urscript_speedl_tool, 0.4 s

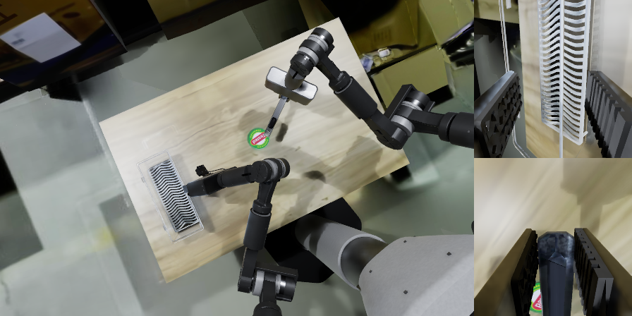R 157 1071 289, 0 100 0, 90 0 -43, 21. L -136 1056 -1, -70 70 -13, 64 71 30, 39. Camera 1169, 0 100 8, 100 0 0

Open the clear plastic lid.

speedl(in_tool([0.030, 0.014, -0.012, 0.01, -0.01, -0.05]), a=5) # right
rq_move(255) # right
speedl(in_tool([-0.015, 0.007, 0.053, 0.00, 0.00, 0.00]), a=5) # left
rq_move(133) # left
